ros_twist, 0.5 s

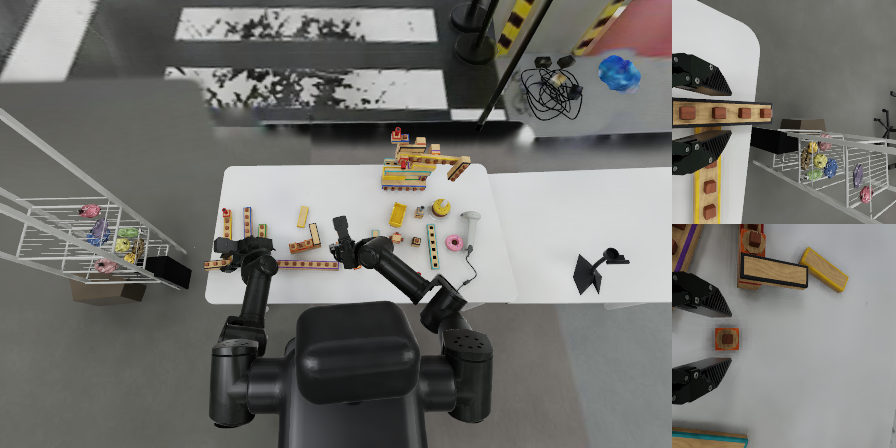R 468 5 47, 44 11 -89, 24 -97 0, 49. L 401 467 48, -6 72 -69, 100 8 0, 41. Camera 47 22 1337, 37 0 -93, -2 -100 -1

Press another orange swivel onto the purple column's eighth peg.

right_twist: {linear: {x: 0.020, y: 0.000, z: -0.032}, angular: {x: 0.00, y: 0.00, z: 0.00}}
right_gripper: {position: 0.049}
left_twist: {linear: {x: 0.001, y: 0.000, z: 0.000}, angular: {x: 0.00, y: 0.00, z: 0.00}}
left_gripper: {position: 0.043}
